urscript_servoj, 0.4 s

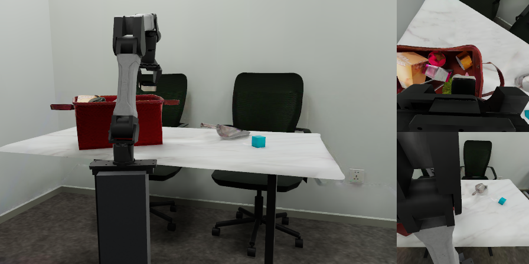R joints -11 107 118 -83 -11 -23, 360 -54 231, 33 12 -94, 25 -97 -4, 49. Camera -1078 -147 303, 98 -8 -18, -8 -100 0
servoj([-0.1900, 1.8723, 2.0607, -1.4504, -0.1868, -0.4018])
rq_move(86)

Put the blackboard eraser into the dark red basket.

servoj([-0.1522, 1.8410, 1.7926, -1.2873, -0.1132, -0.3947])
rq_move(229)
